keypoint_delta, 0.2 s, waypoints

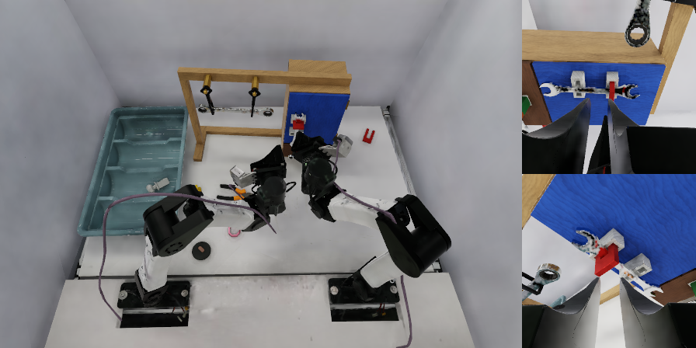R 136 704 577, 8 -7 99, 71 71 -1, 21. L 56 729 538, -15 0 99, -3 -100 -1, 20. Camera 942, 1 85 53, 100 -1 0

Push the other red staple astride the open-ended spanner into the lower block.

R536541497497527508533536490 L499499500502507500502498500
